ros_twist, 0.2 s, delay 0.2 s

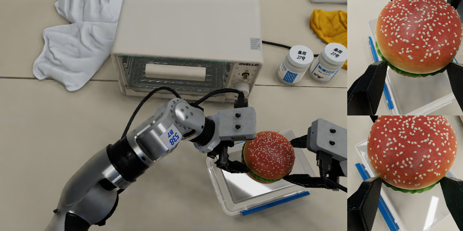R 276 -222 115, 16 71 -69, 97 -25 -3, 61. L 291 -142 113, -11 -79 -61, -99 9 5, 62. Camera 92 -13 654, 45 1 -89, 3 -100 0

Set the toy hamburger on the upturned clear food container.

right_twist: {linear: {x: -0.001, y: 0.000, z: -0.023}, angular: {x: -0.04, y: 0.00, z: 0.01}}
right_gripper: {position: 0.060}
left_twist: {linear: {x: -0.001, y: 0.002, z: -0.025}, angular: {x: 0.02, y: 0.00, z: 0.01}}
left_gripper: {position: 0.060}
